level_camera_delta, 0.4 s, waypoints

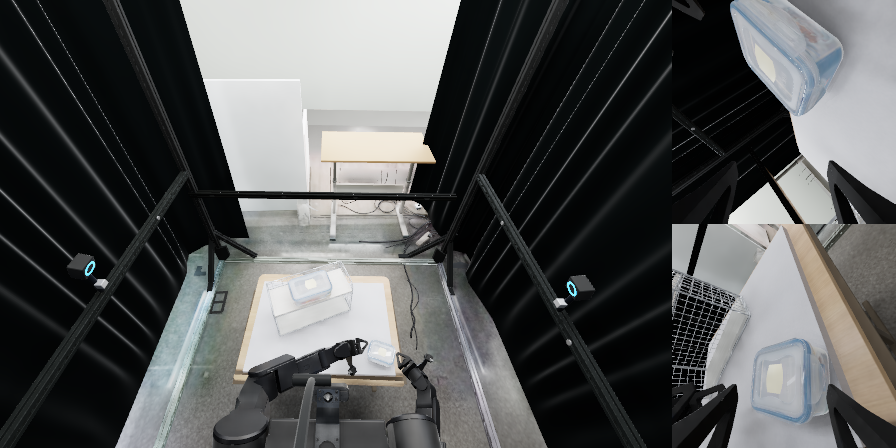R 326 1309 456, -35 44 83, 59 79 -17, 64. L 144 1304 514, 77 48 42, -59 79 18, 66. Camera 1412, 1 71 71, 100 -2 0

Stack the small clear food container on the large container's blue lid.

R499550519500507500501 L514562516499504500499
